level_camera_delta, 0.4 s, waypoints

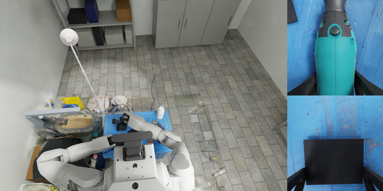R -225 1439 617, -32 95 1, 0 -1 100, 79. L -194 1433 435, 32 94 11, 35 -1 -94, 50. Camera 1456, -1 83 56, 100 1 0

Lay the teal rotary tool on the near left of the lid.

R501501499499500501511 L500501500500500501524
